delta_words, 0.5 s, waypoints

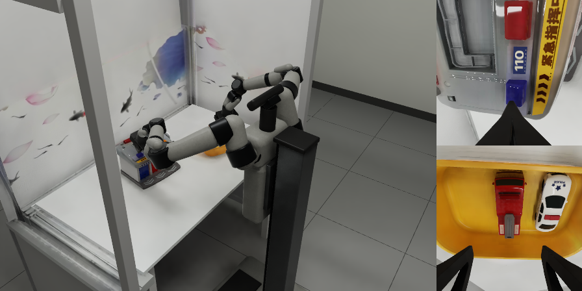R 36 1132 1827, -9 98 19, -88 1 -48, 66. L -360 1092 1552, -30 91 28, 67 41 -62, 0. Base. Camera 1264, 0 56 83, 100 0 0

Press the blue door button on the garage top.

R left 1 down 29 away 4 tipaway 0 open 2 L right 2 down 19 tipaway 0 B500500500
